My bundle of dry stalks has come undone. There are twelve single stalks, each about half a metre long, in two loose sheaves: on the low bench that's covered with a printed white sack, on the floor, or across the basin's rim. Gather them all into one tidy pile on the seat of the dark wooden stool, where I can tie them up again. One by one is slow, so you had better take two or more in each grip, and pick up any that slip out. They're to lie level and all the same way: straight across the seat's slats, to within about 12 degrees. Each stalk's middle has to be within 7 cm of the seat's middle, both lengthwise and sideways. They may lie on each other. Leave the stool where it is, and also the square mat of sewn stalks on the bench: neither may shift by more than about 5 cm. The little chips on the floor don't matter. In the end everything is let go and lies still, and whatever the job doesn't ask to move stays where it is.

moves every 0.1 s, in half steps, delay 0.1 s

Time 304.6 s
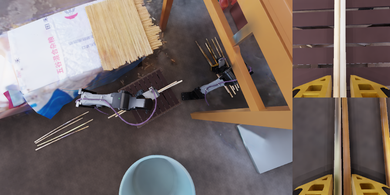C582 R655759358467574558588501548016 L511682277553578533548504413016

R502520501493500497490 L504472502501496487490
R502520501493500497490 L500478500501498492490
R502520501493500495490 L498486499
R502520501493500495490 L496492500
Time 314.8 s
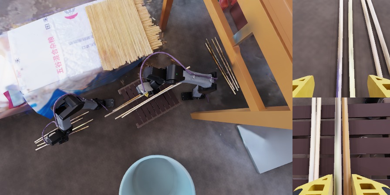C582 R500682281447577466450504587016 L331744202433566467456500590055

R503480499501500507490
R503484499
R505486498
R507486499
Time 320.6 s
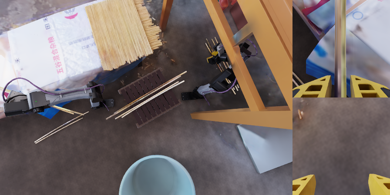C582 R631721362453574548572501569055 L342669273428563528538502593016

R631580502512524514500 L613454666504582500490
R628578499512524514500 L619464651506580500490
R627572501514524512500 L623468637506578502490
R617558505516522509500 L630468621509574504490
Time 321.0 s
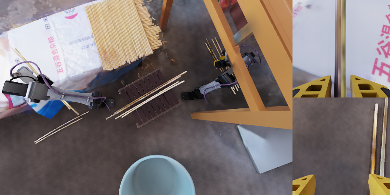C582 R653735361460572556583503556055 L357664302451564559577501563016

R606546505517518507500 L634466612511572505490
R583536504517514507500 L638460600517568507490
R566532503514512508500 L641452593520566508490
R535520504512506512500 L644440586529560508490
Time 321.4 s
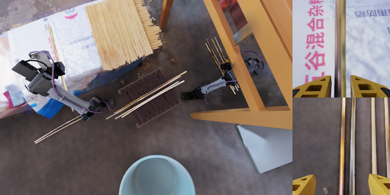C582 R670743360468570563589500546055 L381663323486565575598498520016

R514510504511502511500 L645434579534558506490
R501502503510500513500 L650432566538552503490
R497502501507500514500 L651434558538548498490
R496502500507500514500 L658440542533542494490
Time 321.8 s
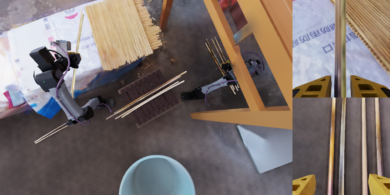C582 R674745361470570565590498544055 L409659336519558579597500477016

R496502500507500514500 L657442528530538491490
R494504498505500513500 L657450507524532490490
R493504497502500510500 L655454491519526491490
R491500496501500509500 L650462467514522493490
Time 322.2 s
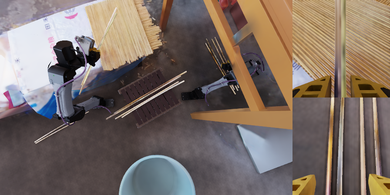C582 R675745361468567567590499544055 L440657338544555571584501447016

R490498498500500506500 L641464452509518493490
R493500497 L627464434507512494490
R495502496 L618466423502508494490
R497502497 L607484408496506498490
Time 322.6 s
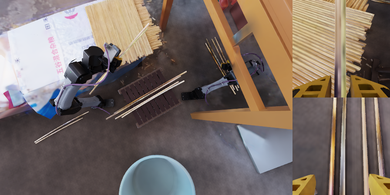C582 R674745361466565568590501544055 L470660327557559558569504428016

L597502402490504502490
L586520397486502507490
L580526395485502509490
L573530398486502507490
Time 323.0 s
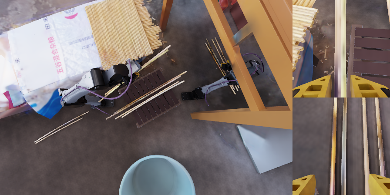C582 R673745361466565568590502544055 L493666307558567545558504418016

L567530402487502505490
L554524416490500502490
L549516429492498499490
L536506450493496495490
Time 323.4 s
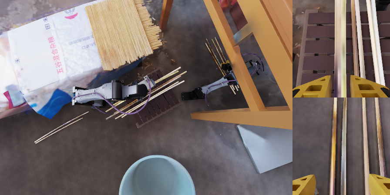C582 R673745361466565568590502544055 L507676288554576535549505413016

L528500464497496492490
L512484488498494490490
L504472502499492487490
L500464511500490485490
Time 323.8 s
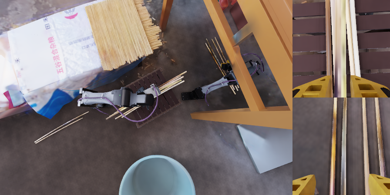C582 R673745361466565568590502544055 L512682280552579531546504412016

L497464512500490485490
L497464512502492486490
L497464512502492486490
L498464510501494487490
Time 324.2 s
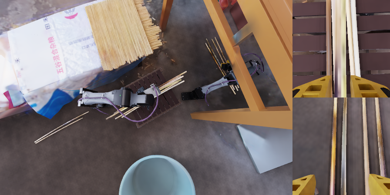C582 R673745361466565568590502544055 L512682280552579532548504412016

L499468508501494487490
L497476507499496491490
L496488505
L495490502
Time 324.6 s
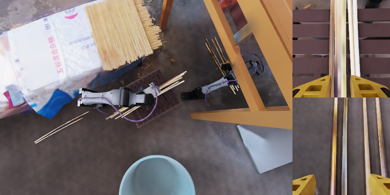C582 R673745361466565568590502544055 L512679281554577534550503414016

L495490502
L496490500
L496492500
L498496499
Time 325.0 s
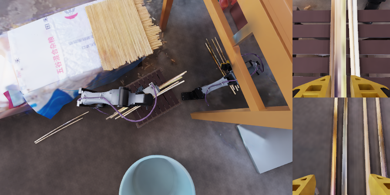C582 R673745361466565568590502544055 L512678281555576534550502414016

hold
hold
hold
L508518497
L516534493
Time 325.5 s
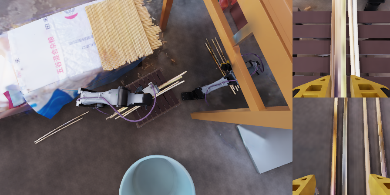C582 R673745361466565568590502544055 L512677281556576534550501414016

L516554492
L516568493
R492512510493500495494 L513558495
R483524519486502492494 L511542494
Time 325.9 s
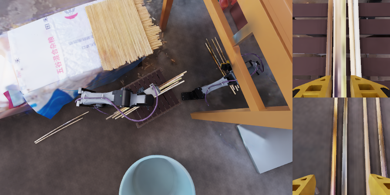C582 R673745361466566567590502544054 L513685281554577534551502414016

R479540526481502488500 L509518493500502494514
R479542535480502485500 L507508494500502496513
R491538531487502484500 L502504494501502498511
R505534524492504484500 L500508494
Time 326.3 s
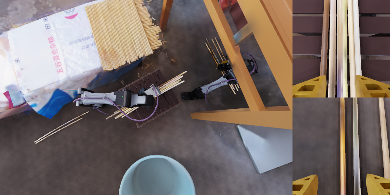C582 R668753362466573559590507544050 L515688281556576534551501414027

R514526519497504486500 L498492495
R512522518498504488500 L497472497
R508518518501502492500 L482446517503496499500
R504520517 L470438535504492500500
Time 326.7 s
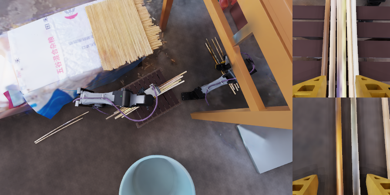C582 R669757363471576558591503541050 L515682281559573534551498414027

R502520516 L440460571506484507500
R501522513 L415466601507476509500
R499524513 L386464619508468506507
R497528512 L366454620509468504507
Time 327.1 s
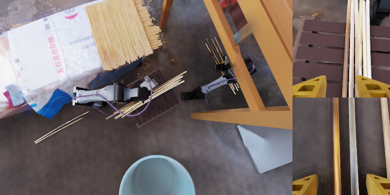C582 R669758363472576558591502541050 L508673291559570540559496419029

R495524511498498499460 L352460607509468504510
R495522511497498501460 L348476600508468508507
R494520510497498501470 L347494586505466513510
R492520510497498503485 L349498578505466515507
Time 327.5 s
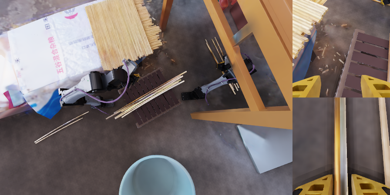C582 R670759364474576559591500541016 L485661309555563555574493433041

R492520510497498503485 L345498566504464517510
R492520510497498503485 L338498556502462516507
R492520510 L334498540500460515510
R492520508 L332500530498458514507
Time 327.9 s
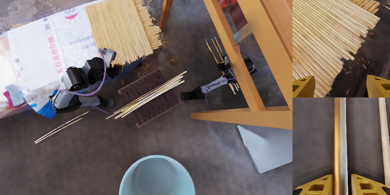C582 R670759364474576559591500541016 L460655321541559569588494453054

R492498508 L332500515496454514510
R492476510498498504490 L331500506495452513507
R485442511500496504490 L334500492493450512500
R476408510503496503490 L336502484492448510500
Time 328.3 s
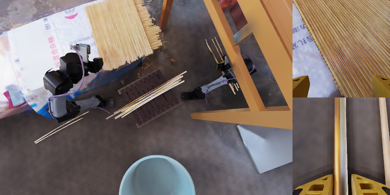C582 R669759364473576559591501541016 L430652326515557581599496485065

R452372512504490502490 L342508474488448508500
R425342514507486499490 L348514470486446507500
R397334514507482499490 L360520466485450505500
R376342507506480502490 L367526465484452502500
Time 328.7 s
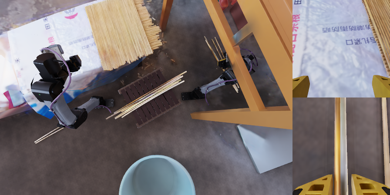C582 R662745365470576557589501546016 L398650322477557579596498529065

R365354496503478508490 L372532458486456498500
R363360487502478510490 L375536457486458496500
R362360482502478510490 L377540451489462495500
R359358479504476510490 L375536451495464496500
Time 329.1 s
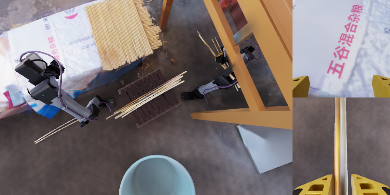C582 R644726365463576554582500557016 L372653310447561559575501566065

R357358473508476512490 L374534439498464499500
R355360468509474515490 L372532432502466501500
R351362462509474519490 L378532417503466503500
R350360460511472520490 L380534407504466506500
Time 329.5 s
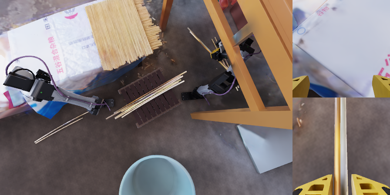C582 R624708363455575549573499568016 L353658294431562537548502588065

R348364454512472524490 L389540398505468509500
R348366450512470524490 L392544388505468509500
R345372445513468527490 L400552381505470509500
R344378442512464529490 L407556375504472510500
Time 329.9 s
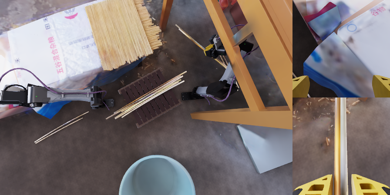C582 R602690359443569544560499580016 L339665273423561516521501598065

R340390436510460528490 L418566373504474510500
R339400433511456526490 L424574371504476510500
R337420428510450524490 L434586371503480508500
R339436429511446520490 L441594372503480508500
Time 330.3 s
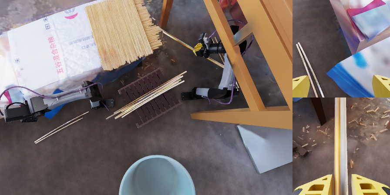C582 R577679351428563529539502592016 L330677250420560498497500600065

R342450432514444514490 L450606375502484505500
R345460436517446511490 L455612378502484505500
R351472436517448505490 L459620384501486503500
R357484439518454499490 L464626388501486503500
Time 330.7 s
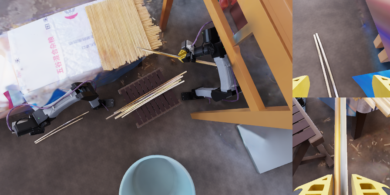C582 R551676336420561501504504600016 L325695229422561485480498598065

R364484431518458494490 L467634396499486502500
R371478419518462492490 L471642397499484502500
R385470407518468492490 L472644406497484501500
R394468396516474492490 L475644409496480500500
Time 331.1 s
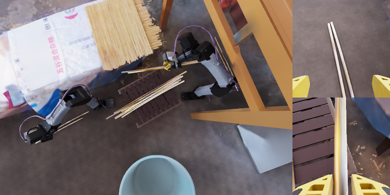C582 R529678320428567479474503597016 L323717213426564478469497595065

R409472385515480489490 L475632425496482500500
R419476378512482488490 L477620434496480500500
R435488376507488488490 L480598449497484503500
R445496378505492489490 L485584459497484503500
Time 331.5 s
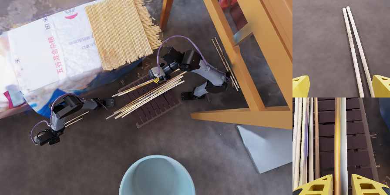C582 R513676298438573470456499590016 L319737203430565471461500592065

R458504392501498492490 L491556475499490502500
R462500404502500496490 L495538485
R466496430499502502490 L500528496
R465490442500504506490 L500530500
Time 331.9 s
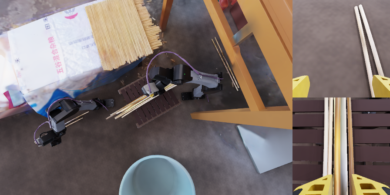C582 R508680278448578466448503586016 L318742199431563464456502590065

R470482468500506511490 L503534503505502498500
R471474486500506515490 L504536506508502497500
R472470499501506518490 L504534506508502497500
R473470502501504518490 L504526506506502496500
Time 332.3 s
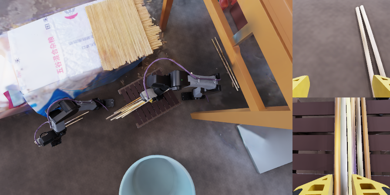C582 R507682272451580466449505586016 L318743199431563464455502589065

R476470501501504518490 L502512505
R477472499502502516490 L500504504
R479474498500502515490
R486476498500500511490
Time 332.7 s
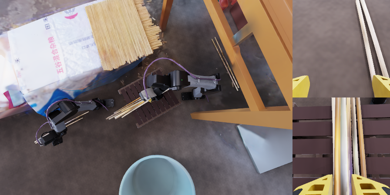C582 R505680273448578467450503587016 L318746199432565465455501590065

R490484498499500508490
R496490498
hold
R503504499
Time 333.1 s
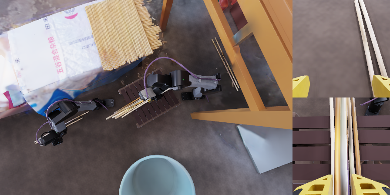C582 R503677273443576467450501587016 L318746199431564466456500590065

R503504499
R504504500
R504504500
R503504499
R503504499
R503504499
R503504499
R503504499
R503504499
R503502499
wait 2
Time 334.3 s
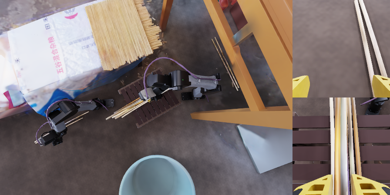C582 R503678273444576467450501587016 L318746199431564466456500590065

hold
R507516494 L487506505501498498495
R513532490 L473514513502496496495
R514544488 L456524523503496493500
R509528493501500509490 L439526531503494493500
R501506498501502518490 L434518533500492494500
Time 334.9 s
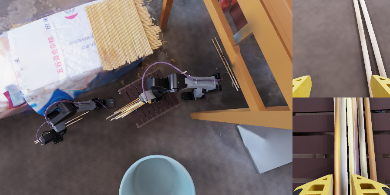C582 R506688271450580466450505586016 L316751203434568468456499590061

R499502502501502513490 L437510528500490496500
R497498501502502510514 L452510521500490496500
R497494503501502507513 L463512515500490496500
R500494504502502505511 L476512505497490497500
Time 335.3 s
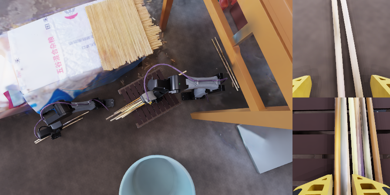C582 R506690270446577466449503586022 L309756210437571471457499590061

R501492507 L479508498496492498500
R503474508 L480502492495492502500
R503454508 L482502492495494502500
R508430527501506507500 L484506496
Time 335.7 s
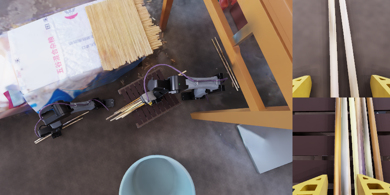C582 R505690270446576466449503586028 L307759210438572469455499589061

R512416544499510508500 L487510499
R532446585497518503500 L490516502
R548470619496524498500 L492520503
R575488639494526498506 L493520506502496494460
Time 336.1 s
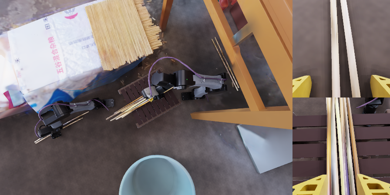C582 R506678278438572470456500590028 L306759209436570467454500589061

R595488637495524502506 L497520507503498493460
R608490625496522505509 L500520511504498491460
R612494618497520507506 L500520511504498491479
R614504608498520506508 L502520512504498491485
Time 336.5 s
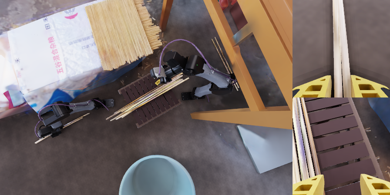C582 R518677304432571483477501597038 L306759208436569466453500588016

R618510603497520503506 L502520512504500491485
R622514592497520503509 L502520512504500491485
R625516586497520503506 L504518512504500491490
R627522576497520501508 L508500506505502493490
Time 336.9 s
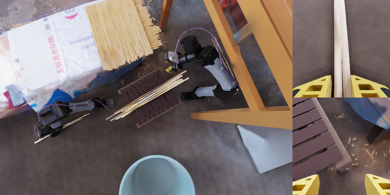C582 R537679326429570498499501600048 L305759208436569465452501588016

R627524570497520501506 L513482499505502493490
R627532564497520501509 L524458478504502495490
R627534559497520501506 L536436454
R628538551499518502500 L546390467502510501490
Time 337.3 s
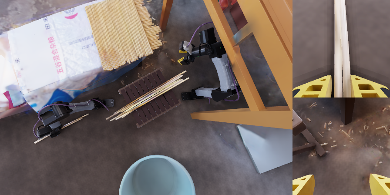C582 R559684344431571514522501598059 L305758208438570466453500588016

R625542548498518504500 L553350483496514505490
R625554543496518505500 L545310527492528514490
R624560540494518504500 L534284559489540521490
R626566535495518507500 L537284583491548522490
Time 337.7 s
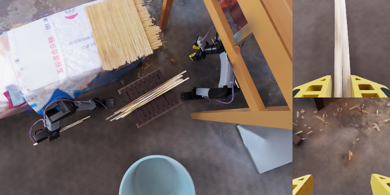C582 R583691355437572529541499591060 L314743207438573471457499590016

R628566531497518507500 L545296594492552520490
R627568527501518509500 L551312608495554517490
R628566525502518510500 L555322618496556516490
R629568523504518510500 L557330630498558516490
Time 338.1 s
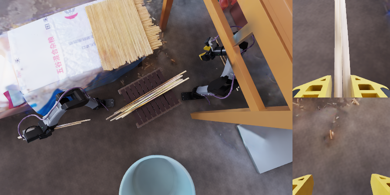C582 R607703361444574536556502582060 L319714220427566485478499598016

R632568522509518510500 L561334640498560516490
R633570518510518508500 L564342654499562517490
R634570516511520509500 L566348664500566515490
R635570513511520509500 L571360679500568515490
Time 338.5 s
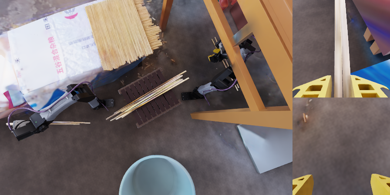C582 R630715364450574545569503573060 L325692236422562504504498600016

R637570513513522510500 L578370682501570513490
R640568512514522508500 L591386687504570512490
R645562515517522505500 L600394688504570512490
R644554514518522503500 L615408688504572512490
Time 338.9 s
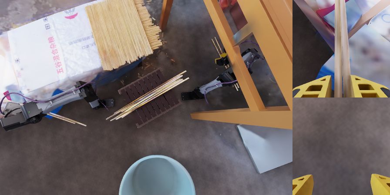C582 R653730364455572552579505561060 L332674261425559530536498593016

R641554511517522505500 L625416684504572512490
R622548507517520505500 L640424670504574512490
R606544505515518506500 L650432661504574512490
R581534503515514506500 L662440647506576511490
